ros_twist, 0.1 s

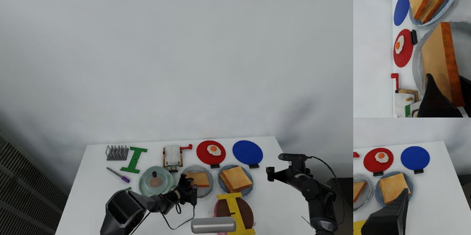R 261 -364 262, 69 -9 -71, -11 -99 1, 98. L 320 -11 66, 62 -58 -52, -59 8 -80, 32. Camera -101 59 959, 70 -2 -71, -5 -100 -2

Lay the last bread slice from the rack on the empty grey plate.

right_twist: {linear: {x: 0.000, y: 0.000, z: 0.000}, angular: {x: 0.00, y: 0.00, z: 0.00}}
right_gripper: {position: 0.099}
left_twist: {linear: {x: -0.020, y: -0.027, z: -0.032}, angular: {x: 0.53, y: 0.33, z: -0.22}}
left_gripper: {position: 0.050}
